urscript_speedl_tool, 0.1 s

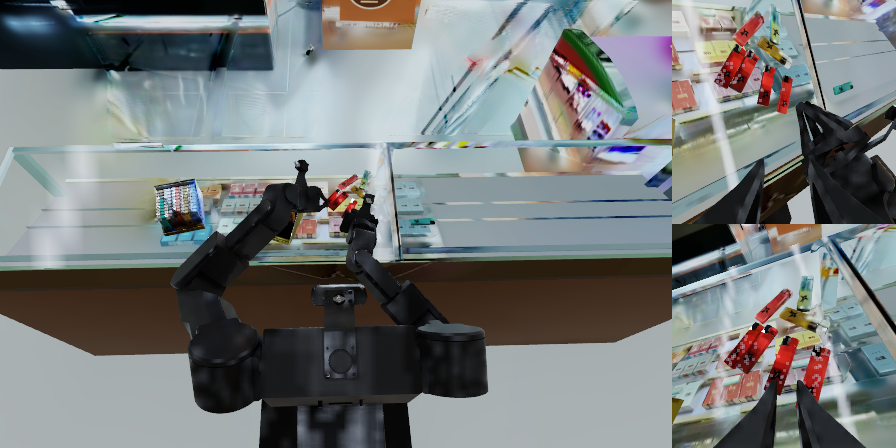R 77 1097 665, -3 54 84, 96 25 -12, 15. L -31 1003 637, 58 75 33, 82 -52 -25, 33. Camera 1181, 1 87 49, 100 -1 0

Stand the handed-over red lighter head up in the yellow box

speedl(in_tool([-0.009, 0.040, 0.024, -0.72, -0.20, 0.09]), a=5) # right
rq_move(142) # right
speedl(in_tool([0.014, 0.008, 0.000, 0.00, 0.01, -0.02]), a=5) # left
rq_move(168) # left
